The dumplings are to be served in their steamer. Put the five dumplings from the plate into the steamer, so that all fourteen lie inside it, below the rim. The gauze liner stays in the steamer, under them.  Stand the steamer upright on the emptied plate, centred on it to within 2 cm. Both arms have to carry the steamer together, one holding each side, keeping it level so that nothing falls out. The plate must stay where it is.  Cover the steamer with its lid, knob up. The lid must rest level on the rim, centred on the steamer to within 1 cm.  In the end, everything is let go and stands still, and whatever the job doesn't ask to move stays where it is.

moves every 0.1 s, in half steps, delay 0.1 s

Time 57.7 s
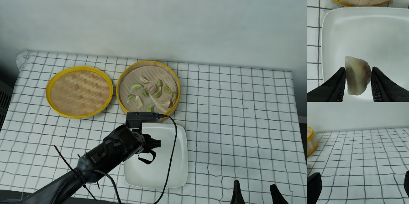C568 R573655249507526596599507491100 L490665284508598519599493493028

L506492572516514499500
L507490580516514499500
L510488595518516498500
L508490570516512499500
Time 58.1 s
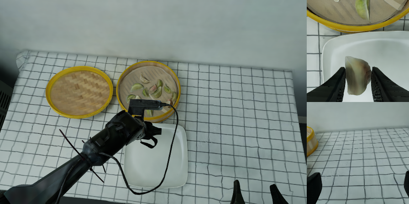C568 R573655249507526596599507491100 L491665295510597523599493487028

L508490570516512499500
L509488578516514499500
L510486593518516498500
L506488570516512499500
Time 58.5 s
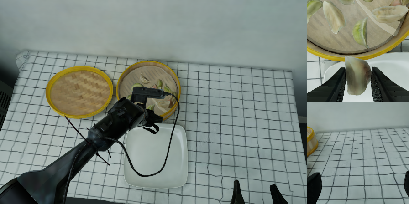C568 R573655249507526596599507491100 L492665308512595529598494479028

L508488570516512499500
L511488577516512499500
L512486593518516498500
L506488568514510497500
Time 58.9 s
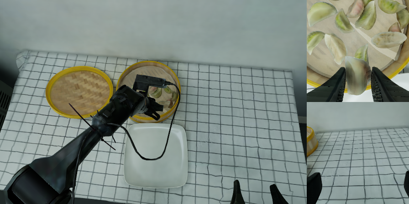C568 R573655249507526596599507491100 L493665318513593533596496474028

L508488566514510497500
L510486573516512497500
L514484589518516496500
L508486566514512499500
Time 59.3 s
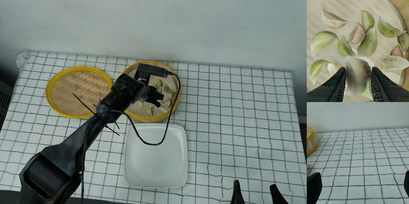C568 R573655249507526596599507491100 L495665329517591538595496468028

L506486566512510499500
L508486570512512499500
L509486584516514499500
L503488560512510499500
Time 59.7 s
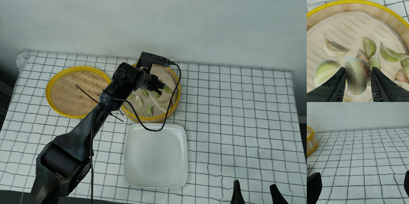C568 R573655249507526596599507491100 L497665341520588543592497462028

L503502558512510501500
L505514562512512499500
L508518564514514499500
L504530548510510499500
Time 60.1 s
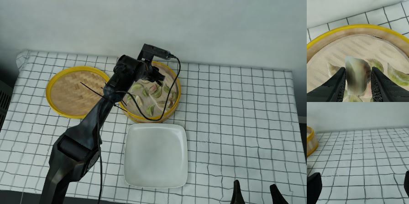C568 R573655249507526596599507491100 L498669352523586546590499456028

L505530532508506499500
L506526524506504499500
L508516523508504499500
L508508521508502497500
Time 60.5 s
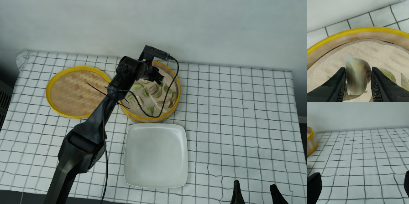C568 R573655249507526596599507491100 L498677355523586546589500454028

L505500516508502497500
L503498514506502497500
L503496514508502497500
L503500514506500497500
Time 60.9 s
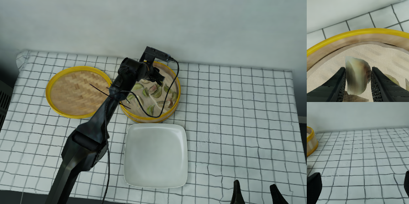C568 R573655249507526596599507491100 L499679356524585546589500454028

L503502514506500497500
L503502514
L503494512506500497514
L503486510506500497511
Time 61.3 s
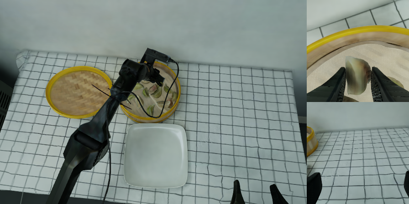C568 R573655249507526596599507491100 L499682357524585546589500454032

L501484510506500497506
L501482508
L501484508
L501484508
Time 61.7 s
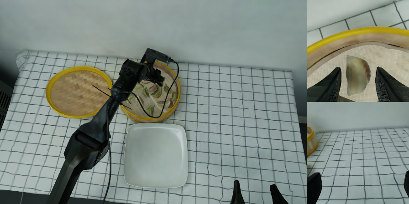C568 R573655249507526596599507491100 L499682357524585547589500454038

L501484508
L501486506
L500492504
L500494502
hold
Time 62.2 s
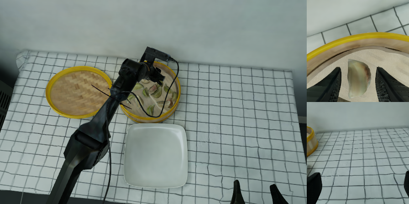C568 R573655249507526596599507491100 L499680358525584548589500454038

hold
hold
hold
hold
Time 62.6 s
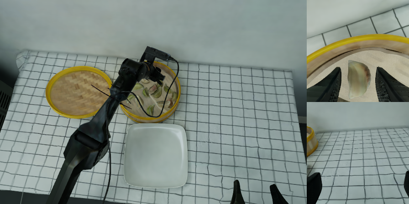C568 R573655249507526596599507491100 L499680358525584549589500454038

L500504498
L500504498
hold
hold
hold
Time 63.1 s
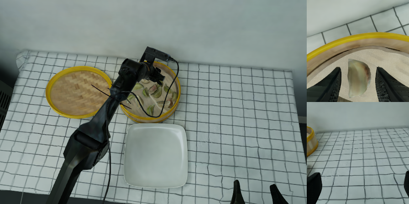C568 R573655249507526596599507491100 L499680358525584548589500454038

hold
R501480506494500501460 L498478496
R503460512490502503460 L495458490
R505418530482502504460 L482432475498494500495
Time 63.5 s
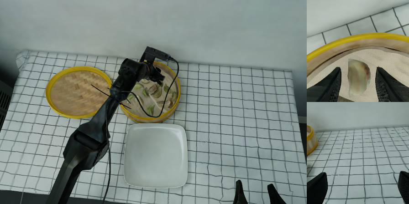C568 R574652250507530595599507490059 L499676357525584549589500454038

R506390546474504506464 L466418461494490501495
R501398558472502506477 L452440456490482503494
R495420563474498506492 L442466457490476503500
R491440563476496504500 L436490459488470503500
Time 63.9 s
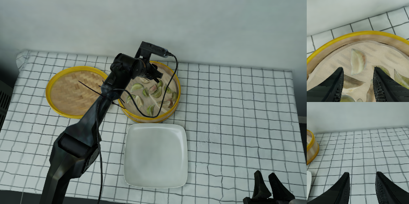C568 R574636259506543590599509489030 L493665349521586546592498461032

R492462545482496502500 L454502474490478503500
R488466549484496501500 L454500476492476503500
R483470560482494502500 L449498470490476503500
R478464572480494502500 L439498463488470503500
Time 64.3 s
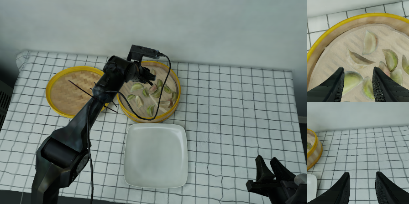C568 R571630268503552586599509492030 L485665344514589543596498473031

R485472554486496501500 L452498474492478503500
R481480556486496501500 L451498472490476505500
R477486564484494501500 L447500466488476505500
R472486577480494500500 L438500457486470505500
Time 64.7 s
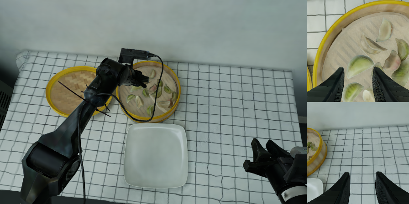C568 R568627279500559581599509494030 L478664339508591540599497486031

R479488558486494499500 L449502466488476505500
R475496558486494499500 L451502468488478505500
R471502565484496499500 L449504466488478505500
R464502575482494500500 L442504461486474505500
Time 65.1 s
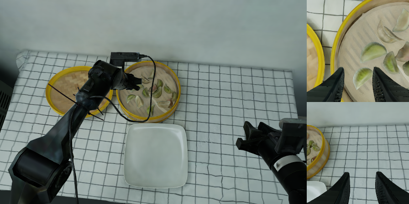C568 R563627290497566575600508497030 L471663333503593535600498498031

R473502557488496499500 L453502470490480505500
R471510555488496499500 L466502481492486505500
R467514559486496499500 L477504488494490505500
R462520572484496497500 L481506488494492505500
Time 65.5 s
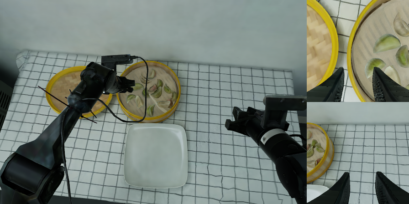C568 R559628298495570571600508499030 L467662330500594533600498505031

R470516553488498497500 L483506489494494505500
R468522549488498497500 L485506493496496504500
R464526553488498497500 L488504495496496504500
R459532562486496497500 L490504495498496504500
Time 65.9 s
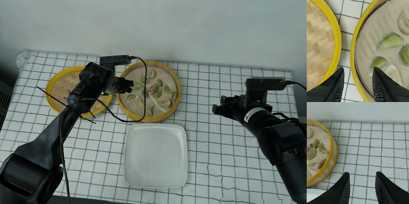C568 R553632308494575566600507501030 L466663330500595532600498506031

R470526547490498497500 L490504497
R468530543490498497500 L490504497
R462534545488498497500 L494504499
R456542552486496497500 L496504498
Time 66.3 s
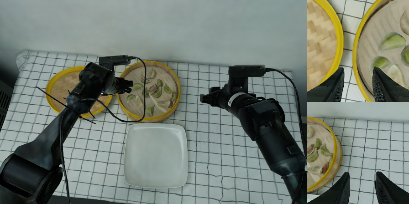C568 R546637316494579561600506502030 L465663329498595532600500507031

R467534539490498497500 L498502498
R465540535490498497500
R461544535490498497500
R455552542488498495500
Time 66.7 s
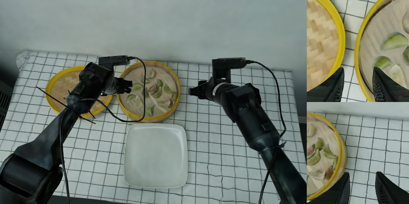C568 R539646324494584555600505504030 L465663329497595532600500508031

R466542529490498495500
R468542525490498495500
R468540523492498495500
R470540523492500495500
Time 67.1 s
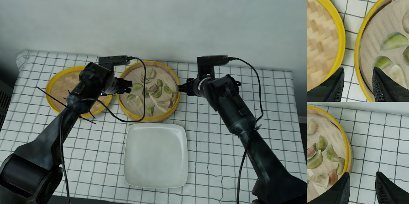C568 R533654329494587550600503506030 L465663329497595532600500508031

R473538518492500497500
R479530514494500497500
R487518509
R489512507
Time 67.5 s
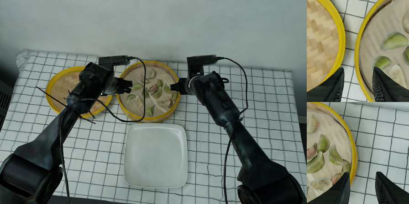C568 R529659331495588547600502507030 L465663329497595532600500508031

R491510507498500498500
R491510507
R493512507496500496500
R490512505
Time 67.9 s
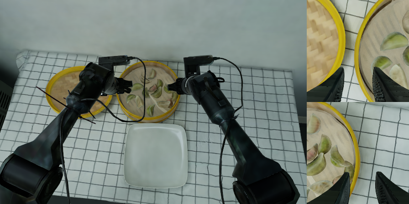C568 R528662332495589546600501507030 L465663329497595532600500508031

R490512505
R492510503
R496504502
hold
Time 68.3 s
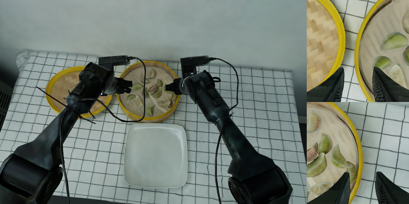C568 R526664332496589545600501507030 L465663329497595532600500508031

R500496502
R500494502
R502494502
R502496500
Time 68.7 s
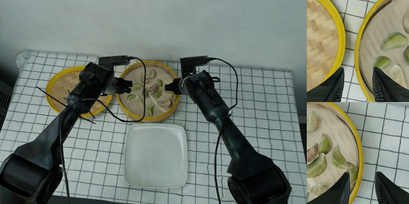C568 R526664333496589545600501507030 L465663329497595532600500508031

hold
hold
hold
hold
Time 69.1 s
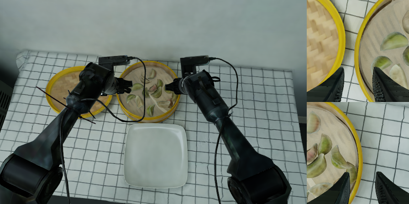C568 R527664333497589545600500507030 L465663329497595531600500508031

R499512506 L498514504
R497524510 L499526508
R496542518498500500500 L499544514
R494546525 L498550520
R494542527 L496548520
R496534524 L496540518
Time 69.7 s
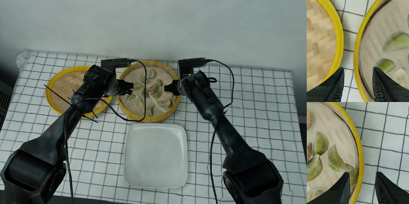C568 R526672335498591542600499507030 L465670331497595530600501508031

R500518518 L497524514
R500514518 L497518512
R502512518 L497516512
R502514518 L497516512
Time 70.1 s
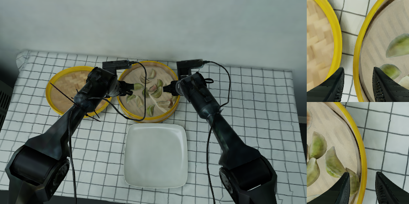C568 R525675336497590542600499507030 L465674332497595531600501508031

R504514518 L497518510
R504512518 L497518510
R506508518 L497512510
R505506516 L495510508
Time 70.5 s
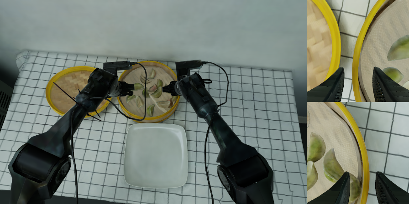C568 R525678337497591542600499507030 L465676333497595530600501507031

R505504516 L495510508
R505502514 L497506508
R505500512 L497504506
R505498512 L496502504
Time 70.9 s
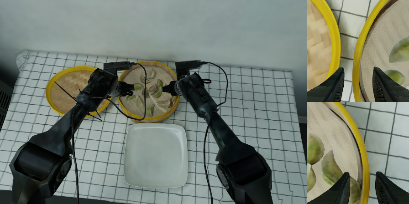C568 R525679338497591542600499507030 L464677333497595530600501508031

R505498512 L497502506
R505498510 L497502506
R505498510 L498500504
R505498508502500502469 L498502502500500500469
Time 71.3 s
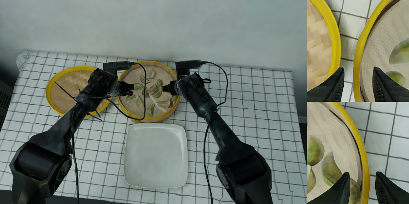C568 R525679339497590543600500507023 L464677334497595531600500508025

R504500504502500500469 L498502500500500500469
R500500502500500500484 L500500500500500500483
R496500500500500500494 L502500500500502500495
R498500500500500500494 L502500500500502500495
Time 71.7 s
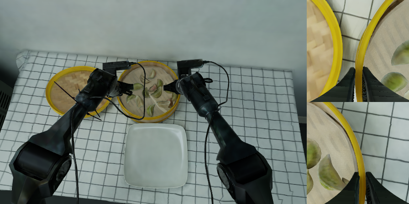C568 R526678339497590544600500506007 L464678334497595531600500509006

R498500500500500500494 L502500500500502500495
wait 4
R498490502 L502490502
R496480504 L502480504
R499456506 L501456506
R499434506 L501434508
R500416502 L500416504
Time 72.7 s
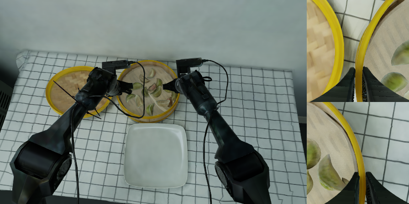C568 R525677340498591542600500506007 L463676335497595530600501509006

R502408500 L502408502
R505418486 L505418486
R506428471 L506428471
R509444447 L509444445
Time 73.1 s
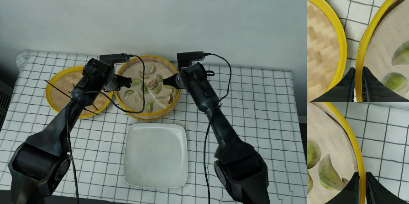C568 R526667337498591541600499506007 L463667332496596528600501509006

R512456427506498501494 L512456427
R509464443506498501494 L511464441506500497495
R509466443510498503494 L511468443508500497495
R509468439510498501494 L511470439510500497495
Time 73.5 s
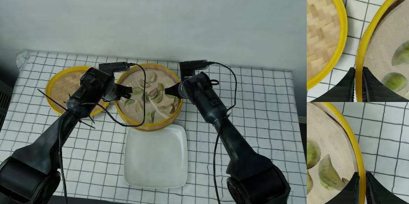C568 R527667327498592539600500506007 L464665322496596526600502509006

R510468433510498501494 L512470433510500497495
R510470431510498501494 L512472429510500497495
R510472427510498501494 L514474427510500497495
R510474429510500503494 L512476429510500497495
